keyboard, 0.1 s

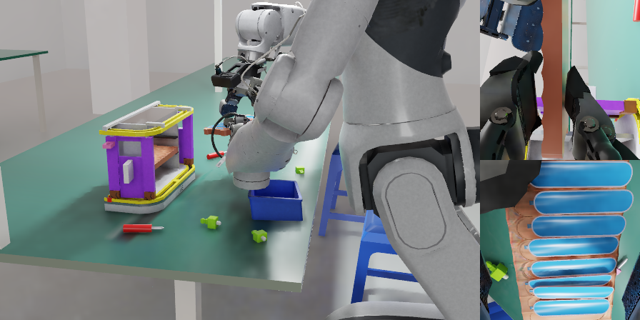R 4 303 1362, -17 96 -20, -76 0 64, 100. L -12 311 1305, -15 -5 99, 0 100 5, 16. Camera 452, 0 29 96, 100 0 0

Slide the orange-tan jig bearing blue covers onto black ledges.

R> a4 r15 s2 k2 j1 z2 L> a9 f1 s11 q2 x16
